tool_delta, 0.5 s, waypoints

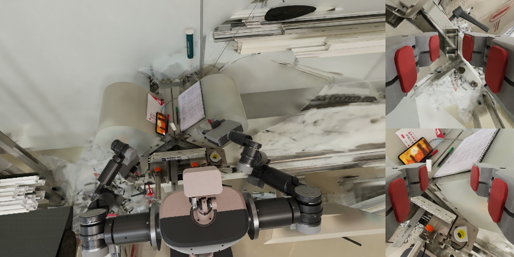R 30 1038 720, -44 62 65, 83 0 56, 71. L -408 1425 583, 1 100 1, -59 1 -81, 40. Camera 1428, -2 83 56, 100 3 0

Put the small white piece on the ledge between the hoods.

R500500500500500500501 L500502505499500500499
